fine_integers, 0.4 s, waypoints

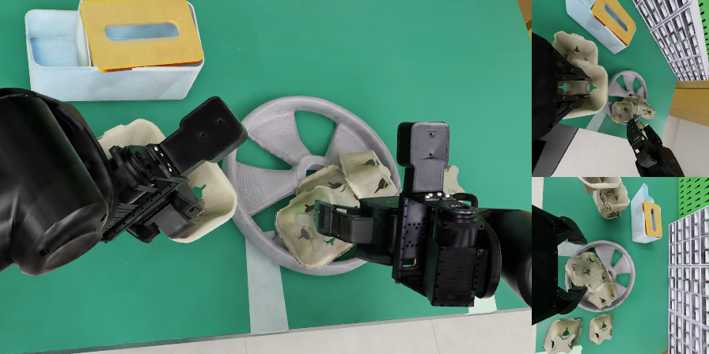R 433 -203 166, 57 3 -82, 5 -100 0, 84. L 446 10 169, 33 -56 -76, -86 -51 0, 27. Camera 149 203 887, 39 -35 -85, -13 -93 33
43331,-20345,16621,-29806,-695,-9408,8443,44636,1021,16911,23145,-13238,8482,2699

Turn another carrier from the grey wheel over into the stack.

43332,-20342,16629,-29814,-689,-9396,8406,44760,1075,16902,23165,-13222,8492,4320
